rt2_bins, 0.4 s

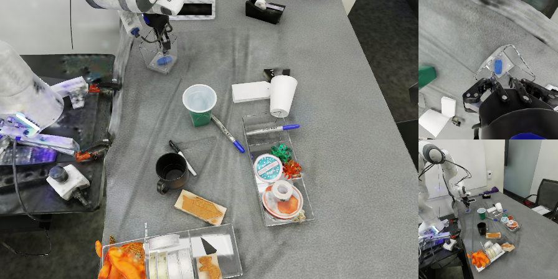R 369 232 71, 4 0 -100, -31 95 -2, 33. Camera 464 -479 752, 4 45 -89, 100 -8 1

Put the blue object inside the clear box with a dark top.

0 127 127 145 127 127 129 158
